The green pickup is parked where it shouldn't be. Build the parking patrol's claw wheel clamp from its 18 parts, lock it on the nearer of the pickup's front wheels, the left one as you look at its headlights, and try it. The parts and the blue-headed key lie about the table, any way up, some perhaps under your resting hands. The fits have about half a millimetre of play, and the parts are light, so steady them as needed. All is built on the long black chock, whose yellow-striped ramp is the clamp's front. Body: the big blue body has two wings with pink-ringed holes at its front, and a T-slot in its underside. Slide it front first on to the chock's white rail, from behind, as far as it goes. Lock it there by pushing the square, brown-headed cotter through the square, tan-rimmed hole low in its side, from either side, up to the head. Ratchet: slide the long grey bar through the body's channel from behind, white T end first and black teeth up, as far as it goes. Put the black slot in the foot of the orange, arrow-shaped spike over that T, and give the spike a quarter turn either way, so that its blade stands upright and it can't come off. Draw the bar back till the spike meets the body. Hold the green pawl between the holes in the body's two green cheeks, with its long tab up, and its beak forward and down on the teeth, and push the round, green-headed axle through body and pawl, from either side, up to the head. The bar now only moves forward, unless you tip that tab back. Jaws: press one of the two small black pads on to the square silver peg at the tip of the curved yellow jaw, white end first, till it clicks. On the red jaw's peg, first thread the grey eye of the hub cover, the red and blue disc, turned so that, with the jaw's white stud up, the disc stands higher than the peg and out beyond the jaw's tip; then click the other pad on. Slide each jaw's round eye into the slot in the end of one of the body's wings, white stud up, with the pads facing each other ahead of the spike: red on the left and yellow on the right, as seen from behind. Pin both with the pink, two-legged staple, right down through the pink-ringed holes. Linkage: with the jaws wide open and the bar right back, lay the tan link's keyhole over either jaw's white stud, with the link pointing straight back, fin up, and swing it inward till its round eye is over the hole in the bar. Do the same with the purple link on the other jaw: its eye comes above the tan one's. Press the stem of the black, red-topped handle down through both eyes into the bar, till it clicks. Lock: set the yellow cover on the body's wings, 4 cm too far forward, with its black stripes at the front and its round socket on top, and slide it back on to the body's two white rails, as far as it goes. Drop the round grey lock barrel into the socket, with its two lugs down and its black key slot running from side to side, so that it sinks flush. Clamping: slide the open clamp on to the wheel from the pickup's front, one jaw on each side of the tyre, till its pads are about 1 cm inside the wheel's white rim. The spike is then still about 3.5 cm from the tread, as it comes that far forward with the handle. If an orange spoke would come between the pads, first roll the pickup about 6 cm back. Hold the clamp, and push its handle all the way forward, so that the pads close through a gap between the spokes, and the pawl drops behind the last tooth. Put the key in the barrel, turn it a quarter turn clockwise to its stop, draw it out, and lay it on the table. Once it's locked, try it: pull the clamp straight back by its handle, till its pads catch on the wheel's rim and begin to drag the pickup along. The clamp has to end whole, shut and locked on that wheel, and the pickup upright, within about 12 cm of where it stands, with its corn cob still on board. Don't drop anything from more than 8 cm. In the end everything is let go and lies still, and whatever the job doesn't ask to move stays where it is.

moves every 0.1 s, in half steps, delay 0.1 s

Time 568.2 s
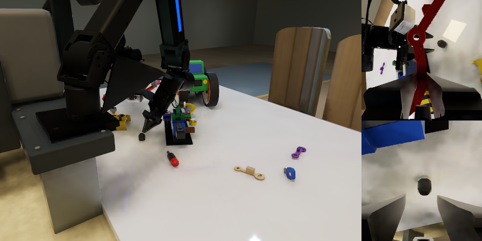C522 R472588448451587507489502401041 L461565476548549427434575508015

R493502492
R493500492
R495500491
R495500491
R496500492
R496500492
R496500492
R496500492
R496500492
R496500492
R496498492
R496500492
R496500492
R495498493
R497498495
R497498495
